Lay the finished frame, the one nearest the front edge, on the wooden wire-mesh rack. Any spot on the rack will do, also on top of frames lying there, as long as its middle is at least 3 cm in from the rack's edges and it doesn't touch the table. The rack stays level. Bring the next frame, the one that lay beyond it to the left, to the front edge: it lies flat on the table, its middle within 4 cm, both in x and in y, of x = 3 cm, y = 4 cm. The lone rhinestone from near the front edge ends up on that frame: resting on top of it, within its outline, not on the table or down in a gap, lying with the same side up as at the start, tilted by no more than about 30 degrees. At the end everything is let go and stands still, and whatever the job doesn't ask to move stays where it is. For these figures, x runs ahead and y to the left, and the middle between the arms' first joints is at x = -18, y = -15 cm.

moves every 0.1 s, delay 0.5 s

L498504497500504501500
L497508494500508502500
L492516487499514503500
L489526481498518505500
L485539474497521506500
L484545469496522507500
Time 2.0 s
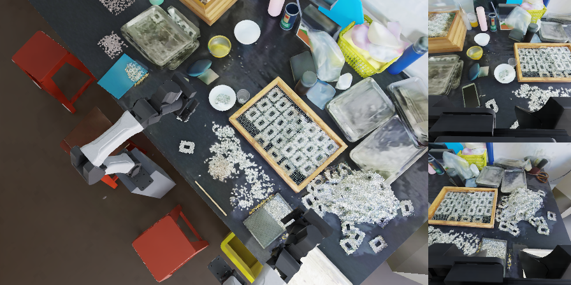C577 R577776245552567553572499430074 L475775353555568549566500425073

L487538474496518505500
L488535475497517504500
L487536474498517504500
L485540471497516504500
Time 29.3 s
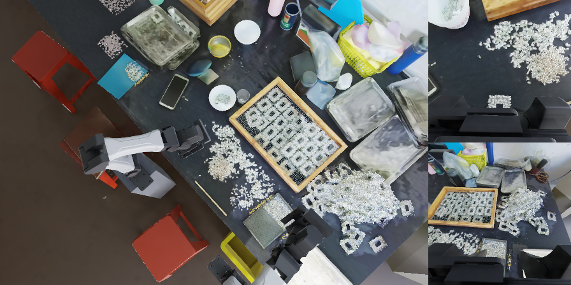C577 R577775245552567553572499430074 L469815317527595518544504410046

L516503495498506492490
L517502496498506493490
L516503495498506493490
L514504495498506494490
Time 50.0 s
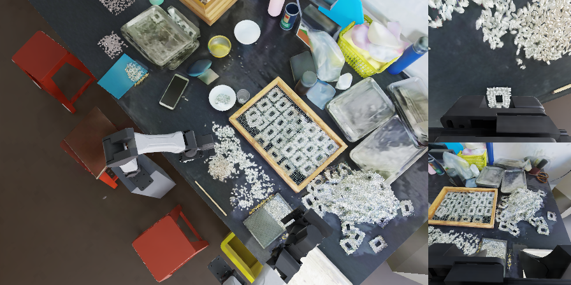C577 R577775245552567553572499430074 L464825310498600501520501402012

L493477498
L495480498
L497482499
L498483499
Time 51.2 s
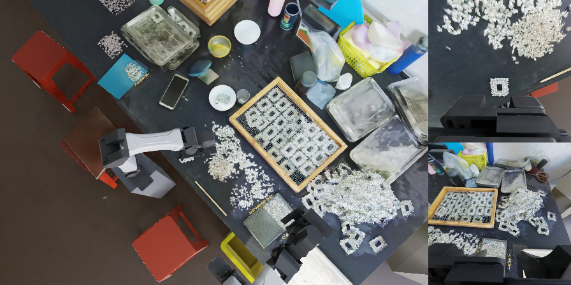C577 R577775245552567553572499430074 L464814310498600501520501402012

hold
hold
hold
hold
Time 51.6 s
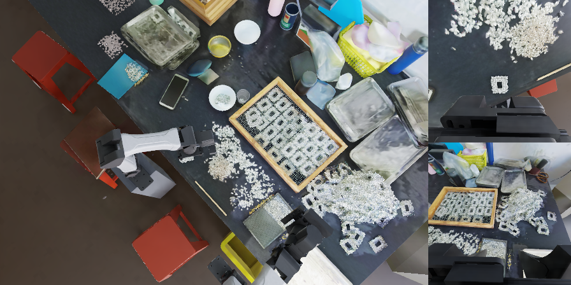C577 R577775245552567553572499430074 L464810310499600501520501402012

hold
hold
hold
hold
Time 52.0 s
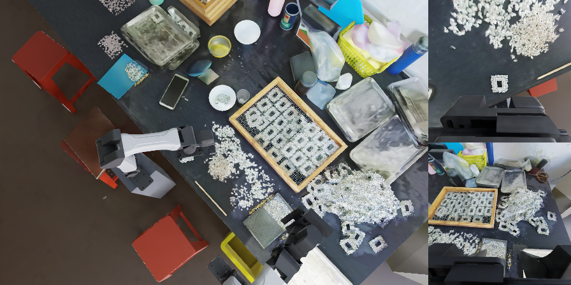C577 R577775245552567553572499430074 L464810310499600501520501402012

hold
hold
hold
hold
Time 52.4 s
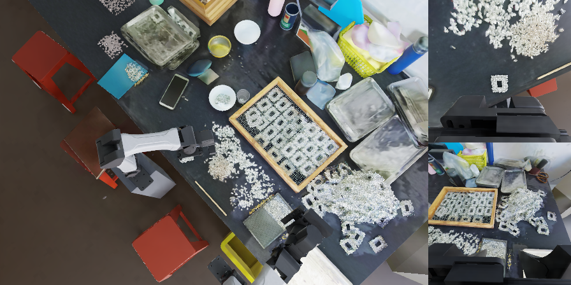C577 R577775245552567553572499430074 L464810310499600501520501402012

hold
hold
hold
hold
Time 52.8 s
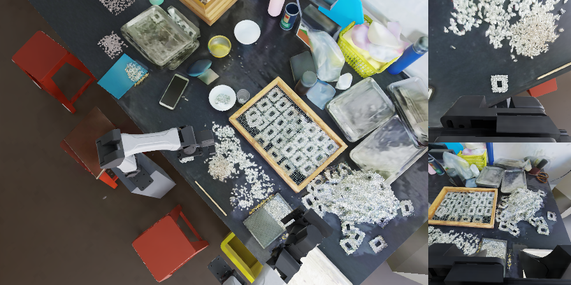C577 R577775245552567553572499430074 L464810310499600501520501402012

hold
hold
hold
hold
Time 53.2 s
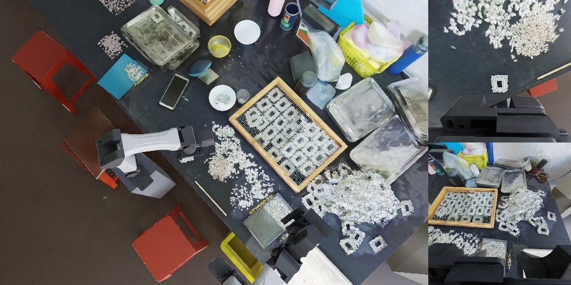C577 R577775245552567553572499430074 L464810310499600501520501402012

done
